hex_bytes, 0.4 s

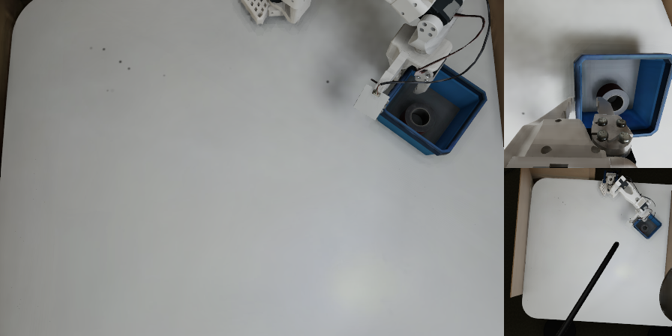R 215 534 222, 10 99 -8, 79 -12 -61, 23. Camera 590, -1 98 19, 100 1 0

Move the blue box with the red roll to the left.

7B88126FE8508047F5C74
